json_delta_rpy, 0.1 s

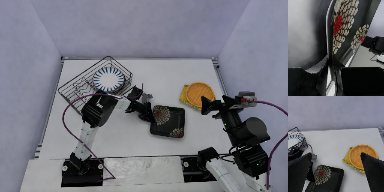R 186 -278 387, 99 12 3, 12 -98 -16, 92. L 253 -67 13, -21 -83 -52, -9 -52 85, 7. Camera -154 27 963, 52 -4 -85, -3 -100 2

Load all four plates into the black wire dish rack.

{"left": {"position": {"x": -0.1, "y": 0.6, "z": 6.5}, "rotation": {"roll": 0.3, "pitch": 0.0, "yaw": 0.0}, "grip": 0.00}}
